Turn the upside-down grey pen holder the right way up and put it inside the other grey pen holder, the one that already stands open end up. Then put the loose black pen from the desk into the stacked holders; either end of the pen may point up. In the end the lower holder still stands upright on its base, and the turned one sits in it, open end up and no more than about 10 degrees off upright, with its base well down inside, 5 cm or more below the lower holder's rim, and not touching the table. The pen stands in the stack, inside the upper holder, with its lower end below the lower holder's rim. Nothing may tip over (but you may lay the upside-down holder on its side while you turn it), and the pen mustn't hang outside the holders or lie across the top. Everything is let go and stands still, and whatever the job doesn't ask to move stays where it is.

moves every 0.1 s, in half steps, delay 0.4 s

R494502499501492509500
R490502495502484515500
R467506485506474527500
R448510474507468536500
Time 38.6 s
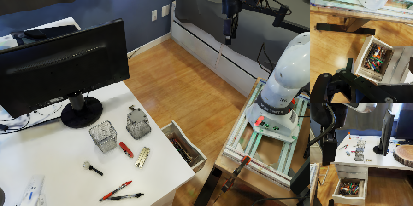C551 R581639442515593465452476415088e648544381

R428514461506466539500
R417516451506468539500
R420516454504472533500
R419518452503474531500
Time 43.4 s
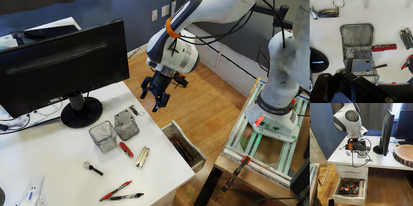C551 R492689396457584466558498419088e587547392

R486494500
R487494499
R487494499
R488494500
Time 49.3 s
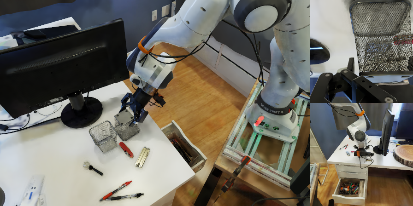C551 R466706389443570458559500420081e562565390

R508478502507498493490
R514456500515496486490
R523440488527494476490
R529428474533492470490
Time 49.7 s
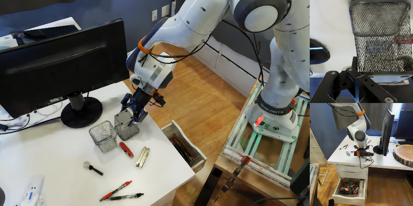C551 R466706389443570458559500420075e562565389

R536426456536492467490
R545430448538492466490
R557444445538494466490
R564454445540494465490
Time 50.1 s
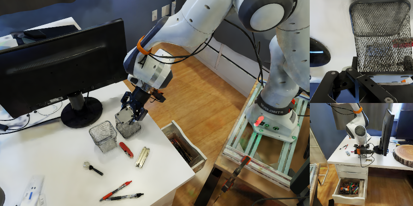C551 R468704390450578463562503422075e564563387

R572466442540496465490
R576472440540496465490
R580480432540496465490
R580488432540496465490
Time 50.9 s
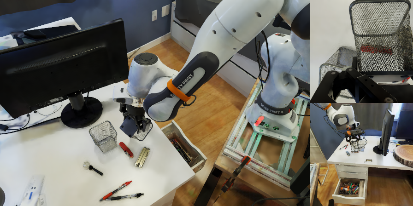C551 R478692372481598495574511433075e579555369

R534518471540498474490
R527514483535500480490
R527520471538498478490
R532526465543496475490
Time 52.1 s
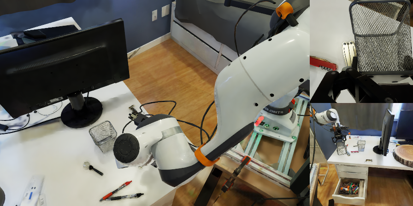C551 R501698345519590539585505448075e584568344

R490532504532500487490
R488524508529500489490
R488514508522502490490
R490514506518502495490
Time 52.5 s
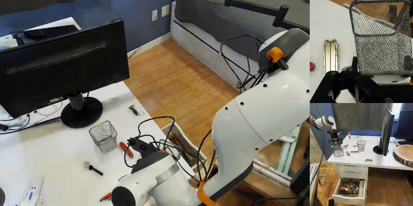C551 R509707337529575559589501455075e580586333

R491512508515502498490
R493510512515504498490
R495508510513504499490
R493508512513504499490
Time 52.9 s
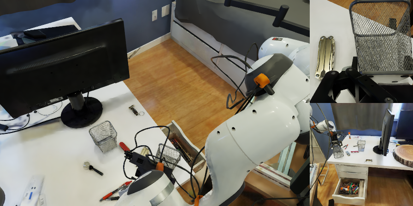C551 R509712336532567567590499457075e576597330

R494510513513504499490
R494508513512504500490
R494506513510504501490
R494504513508506502490
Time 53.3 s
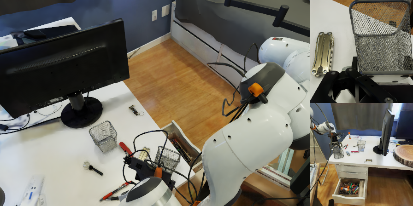C551 R509715335533564569591498458075e575603330

R494504513507506503490
R494502513507506503490
R494502513507506503490
R496502512507506503490
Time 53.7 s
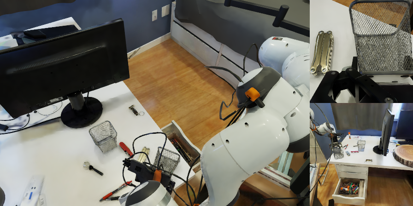C551 R509716335533562571591498459075e574605329

R496502512507506503490
R496502512507506503490
R496502512507506503490
R496502512507506503490
R496502512507506503490
R497502514507506503490
R496502512506504501490
R496500509
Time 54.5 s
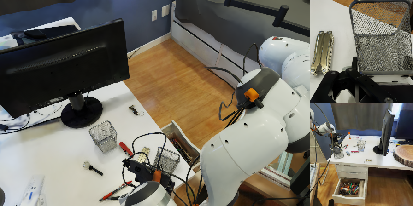C551 R509716335534562571591498459075e574606330

R499498506
R500498504
R500498504
R500498504
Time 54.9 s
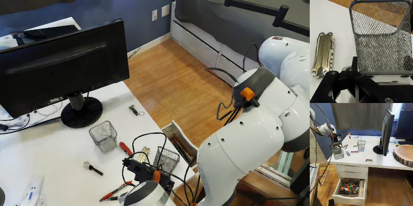C551 R509717336535561571590499457075e572607331

R500498504
R500498504
R500498504
R500498504
R500498504
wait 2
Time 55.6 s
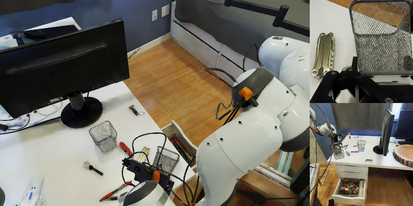C551 R508717336534560572590499457075e572607331

R500498500500500500514
R502498499500500500513
R502498499500500500513
R502498499500500500508
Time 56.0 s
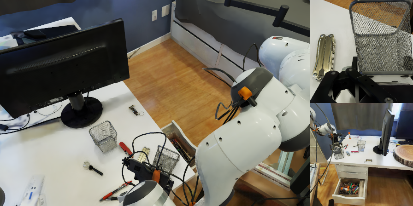C551 R508717337535560572590500457075e572607331

R498470497493500504500
R495442496487500506500
R496424500473500513500
R498414508459500517500
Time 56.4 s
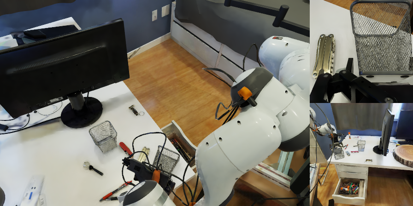C551 R508717337535560572590500457088e572607331

R511412524450498518500
R525414536445496518500
R538426549443494518500
R547438555441494516500
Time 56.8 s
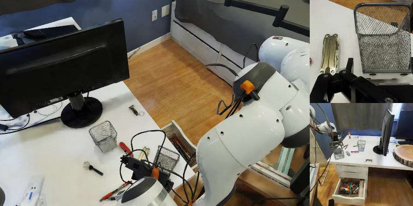C551 R506714336533563570590501457088e572603332

R553450561441494516500
R553458561441494516500
R552466559440494517500
R549472559437494517500
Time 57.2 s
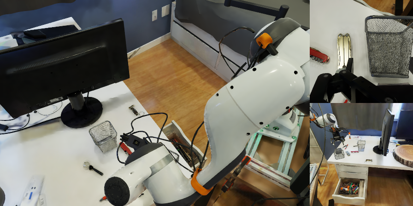C551 R501703338524581554590502457088e577581339

R546478561436494519500
R542480561436494519500
R541486557437494521500
R538492552440494522500
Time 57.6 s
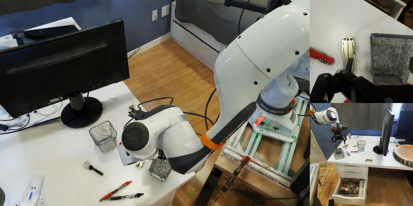C551 R503697347513594530591501459088e583560354

R533498548442494525500
R527504549445496526500
R521510548449496528500
R517514549453496527500
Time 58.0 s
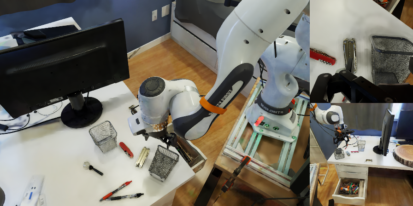C551 R505696356504600501592497460088e586551369

R513510539469496522500
R513514532475496521500
R513518520476496518500
R514520515481496515500
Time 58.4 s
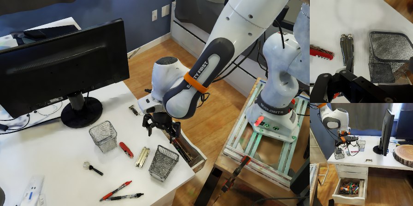C551 R507698360495596471592494462088e585549379

R514524517483496514500
R511526517484498512500
R509526513484498512500
R504526514486498511500
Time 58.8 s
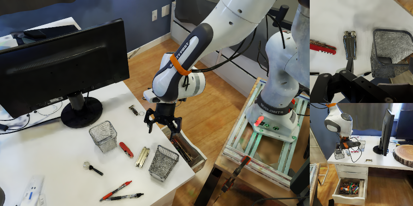C551 R507699363487589456593496463088e583549383

R504528514486498511500
R502522515492500510500
R502518515495500508500
R502512515500500507500
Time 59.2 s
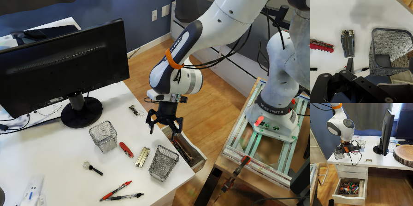C551 R508702363484584448593496465088e581550385

R503508512
R504508514503502505500
R507508515
R507508515
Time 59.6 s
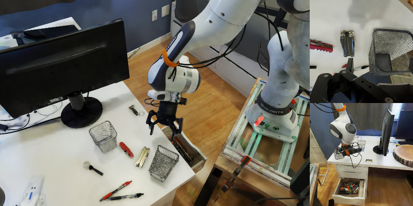C551 R508704363482580442594496466088e577552386

R508508516
R506508517
R506508517
R506508517
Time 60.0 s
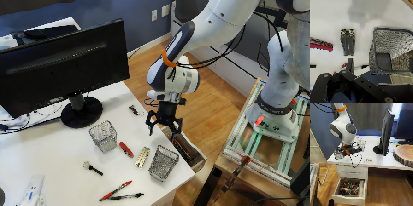C551 R507704363482579442594496466088e577553386

R506508517
R506508517
R509510518
R511508517
R510506512
R506502510
R505502508
R505500508
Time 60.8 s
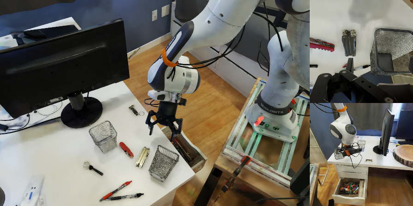C551 R507704364481579442594498465088e577553386

R505508508503504501460
R504516507503508501460
R502532499503510501460
R500546488503510501460
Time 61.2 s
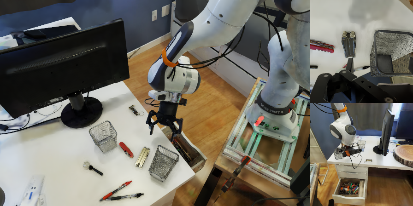C551 R508705364481579442594498465088e576553386

R496552479504506500470
R491552475504502500478
R488548477504500500488
R488538484
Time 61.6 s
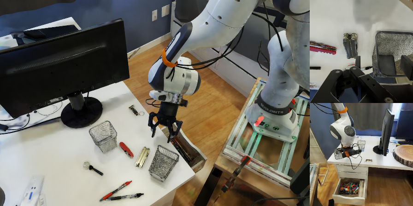C551 R507707364478579442592498461062e575554386

R488532489506500501500
R489526490506500501500
R491522489506498501500
R492522488506498501500
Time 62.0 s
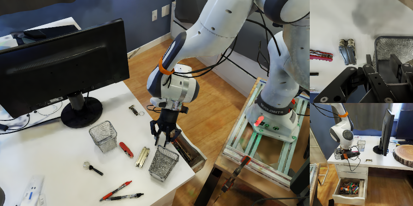C551 R507713360477578442591497459035e571558384

R492520488506498501500
R494520490507500500500
R496516493507500500500e494512473
R498512497e497508476
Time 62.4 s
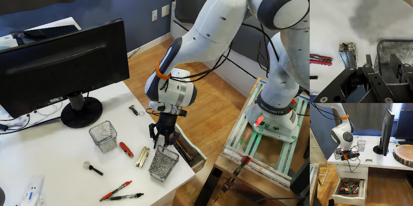C551 R506716359476578442591497459036e568560382

R497508499
R498506504
R495504508
R496504509
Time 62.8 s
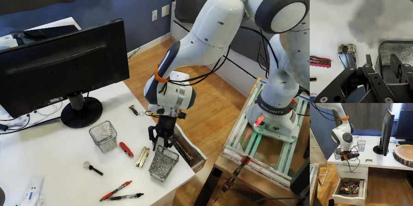C551 R505718357476578443591498459036e566562381

R498504508
R497504507
R499504506
R499502506
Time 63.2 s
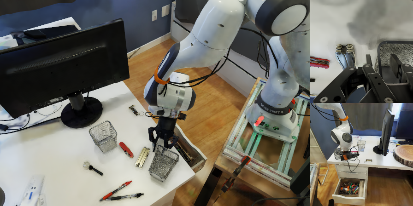C551 R505719356477579443591498459036e566562380

R499502506
R499502506
R499502506
R499502506504498500464
R498502504503498501464
R499502503503500501467
R499502503502500499476
R499502503502500499485
R499502503502500499495
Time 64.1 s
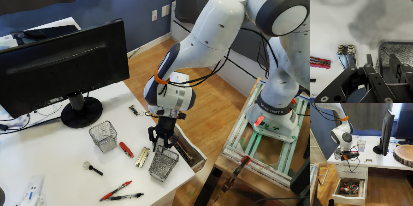C551 R505719357476579444591498459029e566562380

R499500503502500499495
R499500503502500499495
R493474504510494501495e524482485
R485448507517490501495e544466486
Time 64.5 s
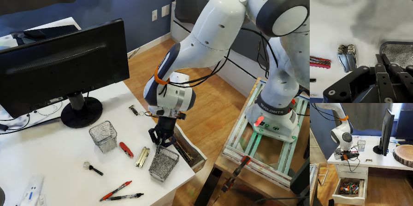C551 R505719357476579444591498459005e567562379

R470418509531482499495
R460392509538478500495
R446374508540478500495
R438370511542478502495
R433374517543478501495
R429382522543478501495
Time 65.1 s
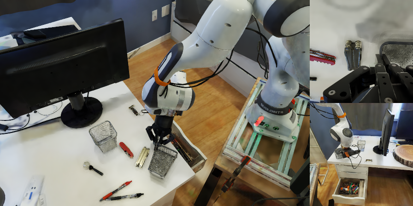C551 R503716359479583449593502464005e569561377

R423392528543478501495
R418398528545478500495
R415406531544478498495
R411412531546480497495
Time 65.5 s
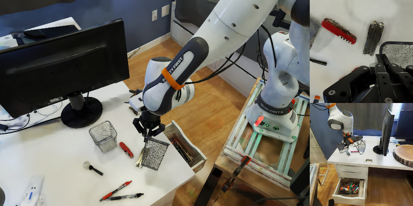C551 R491697361484594470598511482005e579553376

R406420531547480499495
R401430535551480498495
R403444534551480498495
R403454534551482498495e451548457
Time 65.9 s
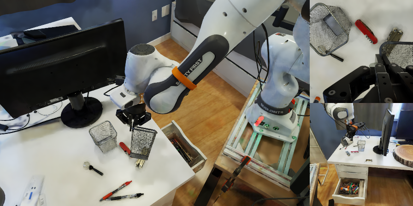C551 R477681364484598489599516500005e583551374

R424470530541488497495e455542467
R422474531542488499495
R420474535545486500495
R416476535549482499495
